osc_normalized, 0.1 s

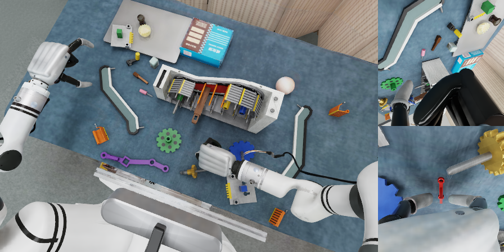R 258 -48 23, 42 10 -90, -24 97 0, 23, tips 3 98 121, -8 121 145, -14 81 85, -30 80 74, -46 82 66. L 346 371 188, 45 -56 -69, 88 16 45, 95, tips 12 70 143, 24 157 146, 22 86 74, 40 82 70, 57 84 62. Camera 138 -5 751, 24 8 -97, 33 -94 1

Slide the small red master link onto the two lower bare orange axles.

[0.006, 0.001, -0.003, 0.000, 0.000, 0.000, 0.78, 0.001, 0.006, -0.013, 0.000, -0.015, -0.005, 0.000, 0.000, 0.000, 0.000, 0.000, 0.000, 0.000, 0.000, 0.000, 0.000, 0.000, 0.000, 0.000, 0.000, 0.000, -1.00, 0.000, 0.000, 0.000, 0.000, 0.000, 0.000, 0.000, 0.000, 0.000, 0.000, 0.000, 0.000, 0.000, 0.000, 0.000]
